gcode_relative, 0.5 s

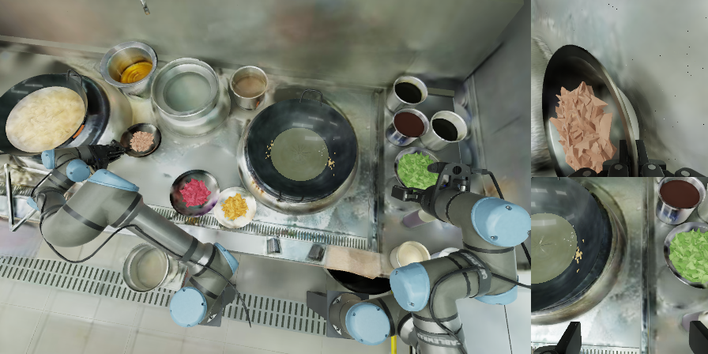R 370 -344 483, 48 0 -88, -1 -100 0, 88. L 613 739 53, 49 -52 -70, -49 50 -71, 8. Camera 109 45 1207, 34 3 -94, 8 -100 0

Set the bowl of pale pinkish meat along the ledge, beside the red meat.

T1 G91 G1 X0.0 Y0.0 Z0.0 A0.0 B0.0 C0.0 S87.6
T2 G91 G1 X-55.4 Y-15.0 Z103.6 A0.3 B0.5 C-13.8 S0.0
